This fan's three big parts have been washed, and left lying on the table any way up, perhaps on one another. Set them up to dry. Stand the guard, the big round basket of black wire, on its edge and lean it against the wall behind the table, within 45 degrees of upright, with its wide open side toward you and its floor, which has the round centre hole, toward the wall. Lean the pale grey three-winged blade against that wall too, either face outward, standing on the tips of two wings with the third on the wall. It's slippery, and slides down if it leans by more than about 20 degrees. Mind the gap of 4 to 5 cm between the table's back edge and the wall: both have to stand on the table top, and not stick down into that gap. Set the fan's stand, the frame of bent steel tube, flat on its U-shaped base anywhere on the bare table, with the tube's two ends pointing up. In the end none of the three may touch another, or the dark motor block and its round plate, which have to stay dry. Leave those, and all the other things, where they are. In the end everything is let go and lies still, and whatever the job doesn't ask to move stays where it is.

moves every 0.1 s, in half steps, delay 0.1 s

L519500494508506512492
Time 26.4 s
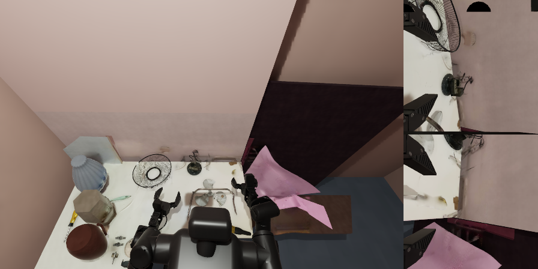C551 R571782394493557582600499509108e585776273 L455784373520524595598501479108e427760227

L537502490515510527492
L548510485516512531485e449486512
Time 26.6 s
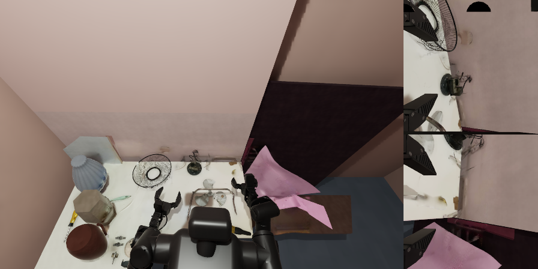C551 R571782394493557582600499509108e585776273 L457783373521521596597509477106e426760227

L550508484516514531488e447488517
L553510483516516531485
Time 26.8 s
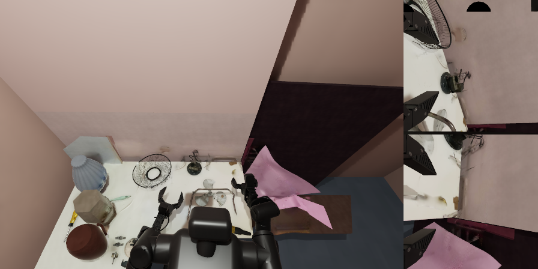C551 R571782394493557582600499509108e585776273 L461783372522517596594522474098e422759228

L550508484515514529489
L548508487516512531485
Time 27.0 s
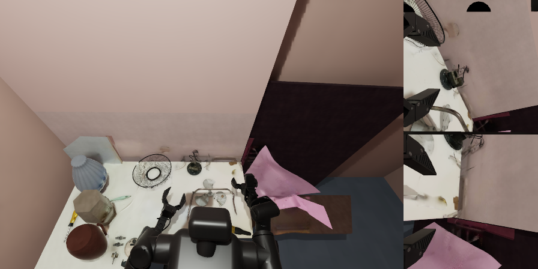C551 R571782394493557582600499509108e585776273 L466784370525514596589534471089e418758230

L548504487518512530489
L550504486518514530485
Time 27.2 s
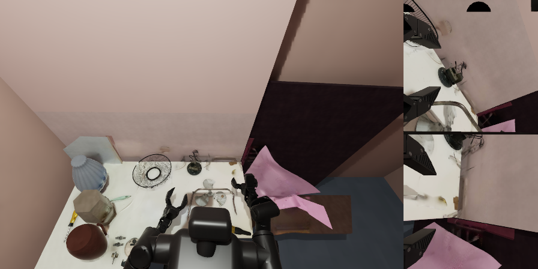C551 R571782394493557582600499509108e585776273 L471785369528511595584546470082e417758231

L548504487518514530489
L548504487518514530485
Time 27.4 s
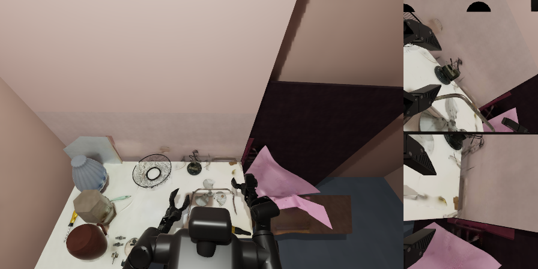C551 R571782394493557582600499509108e585776273 L476785367531508595576558470074e415759232

L548504487518514530489
L546504487518512530485
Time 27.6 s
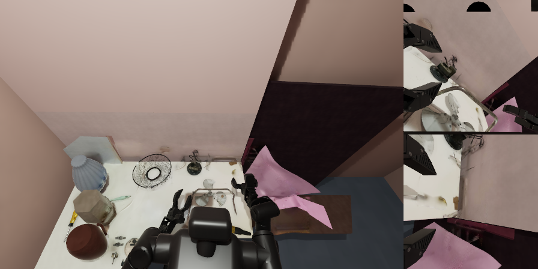C551 R571782394493557582600499509108e585776273 L479785366534506594570565470068e414759234

L546504487516512531489
L546504487516512531490
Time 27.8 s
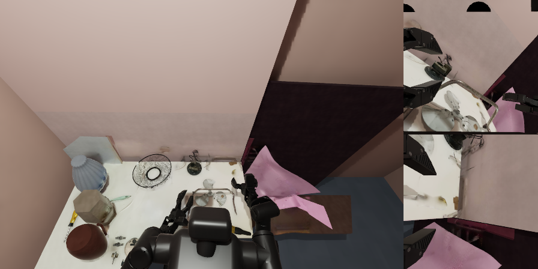C551 R571782394493557582600499509108e585776273 L485786364539504592558577473058e413760236

L548502487518514530494
L548504487518514530500
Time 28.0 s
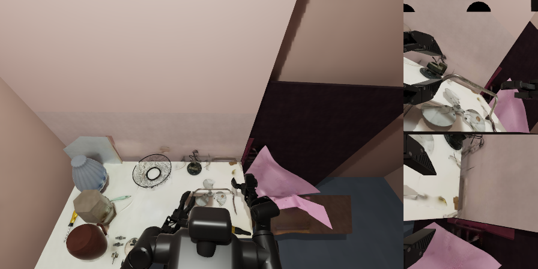C551 R571782394493557582600499509108e585776273 L488786364541503591550583475054e413760237

L546506487516514531500
L529504491509508516500
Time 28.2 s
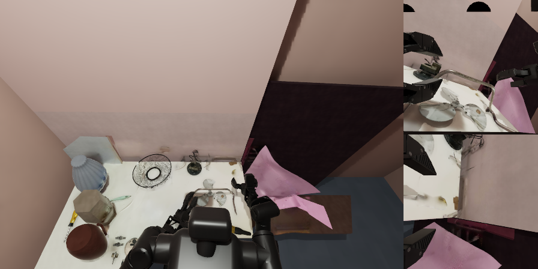C551 R571782394493557582600499509108e585776273 L494786362547501588536591480051e412761239

L525502492509506514500
L527504491511508520500
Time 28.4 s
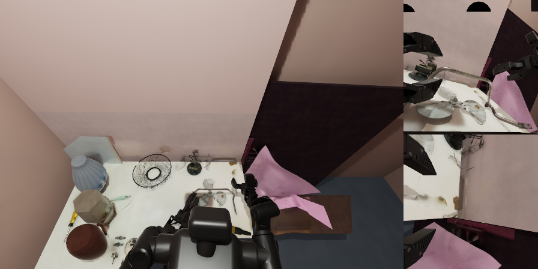C551 R571782394493557582600499509108e585776273 L497787361549501587530594482051e412762240

L529502493510508518500
L516500497506504511500
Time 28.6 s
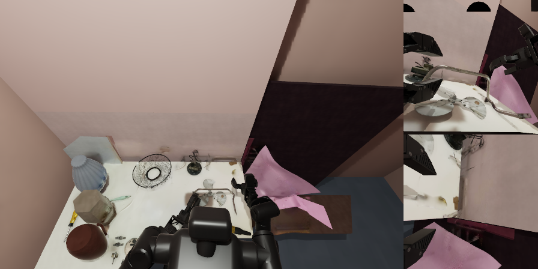C551 R571782394493557582600499509108e585776273 L499787360551501586524596484051e412762240

L513502496504504507500
L515500495505504509500
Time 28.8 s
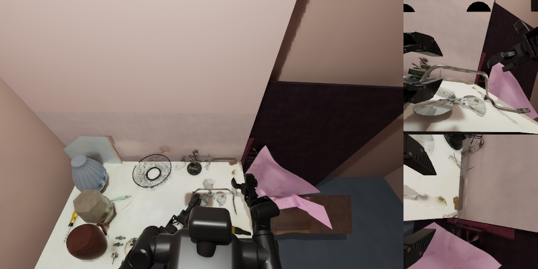C551 R571782394493557582600499509108e585776273 L501787360552502585520597486051e412763241

L517502495506504511500
L515502495506504511500
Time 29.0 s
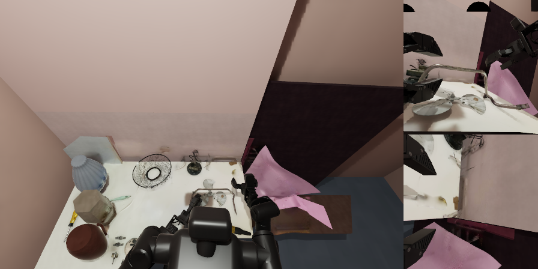C551 R571782394493557582600499509108e585776273 L503787359554502584515598488051e412763242

L516500497505504509500
L516500497505504509500
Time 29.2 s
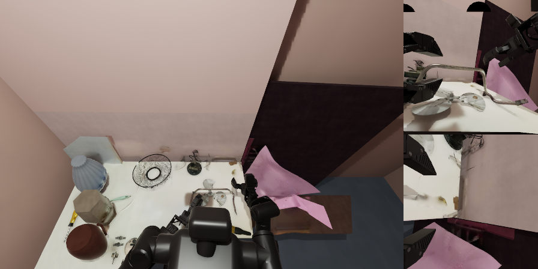C551 R571782394493557582600499509108e585776273 L504787359555502584511599490051e412764242

L510500497504502505500
hold
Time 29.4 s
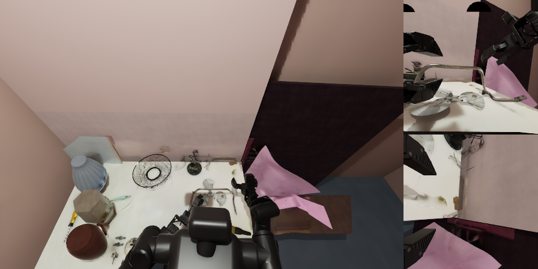C551 R571782394493557582600499509108e585776273 L505787359556502583508599492051e413764242

hold
hold
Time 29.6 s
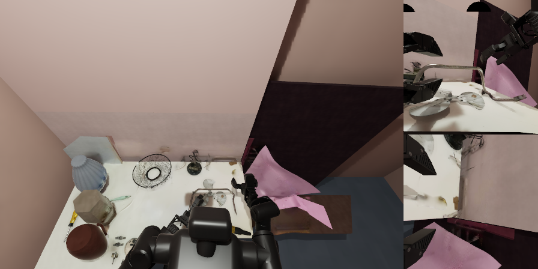C551 R571782394493557582600499509108e585776273 L506787358556502583508599492051e413764243

hold
L517502526
L533502550497502499500
L538496559
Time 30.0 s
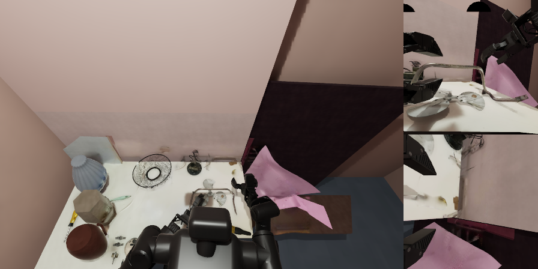C551 R571782394493557582600499509108e585776273 L508788362556503583508599491051e415767245

L535496556
L530498543
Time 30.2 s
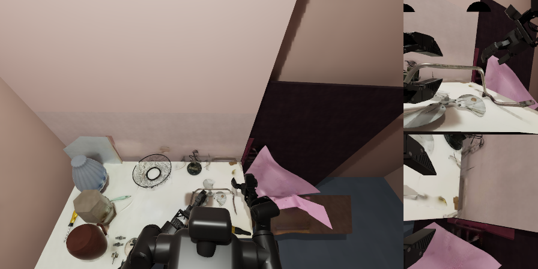C551 R571782394493557582600499509108e585776273 L511788367556503583508599491051e419771250

L523500533
L515500520
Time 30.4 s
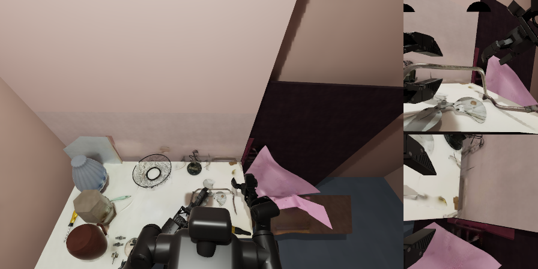C551 R571782394493557582600499509108e585776273 L514788372556503583509599491051e422773253

L511500513
L505500503500500500460
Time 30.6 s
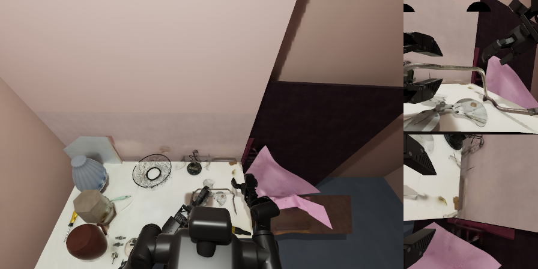C551 R571782394493557582600499509108e585776273 L515788374556503583509599491051e423774255

L501502496500500500460
L499502496498500501460
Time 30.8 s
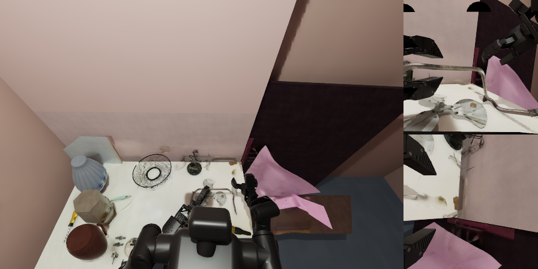C551 R571782394493557582600499509108e585776273 L515788374556502583509599491034e423775255

L499500498498500501476
L499504498498500501487
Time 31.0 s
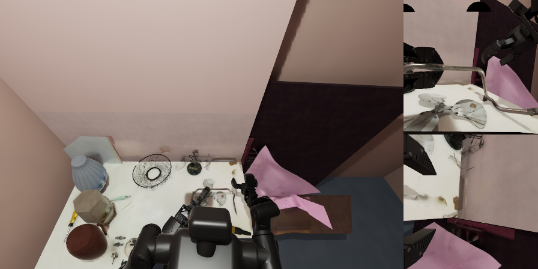C551 R571782394493557582600499509108e585776273 L515787374556502583509599491014e423774255

L499504498500500500487
L499504498500500500487
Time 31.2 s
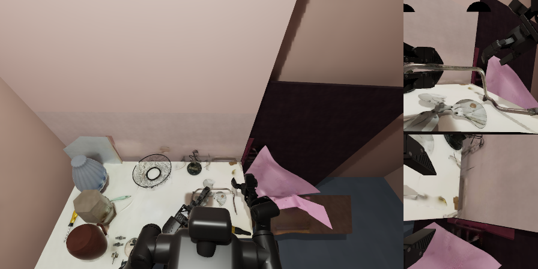C551 R571782394493557582600499509108e585776273 L515787374556502583509599491014e423774255

L499504498
L493480498495500497490
